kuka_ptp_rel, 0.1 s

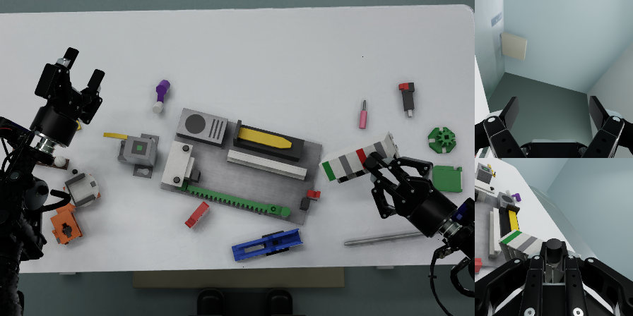R joints 62 -60 -31 92 28 40 33, 395 -228 197, 72 65 -22, 63 -51 59, 22. L joints -39 32 -34 -47 6 -29 -24, 586 297 240, 91 -41 4, 9 29 95, 88. Camera 186 27 1243, 21 0 -98, -1 -100 0

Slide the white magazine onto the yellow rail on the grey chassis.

R: PTP_REL {A1 -1.61, A2 1.14, A3 1.20, A4 2.53, A5 5.04, A6 -0.93, A7 2.24}
R: GRIP(0.0)
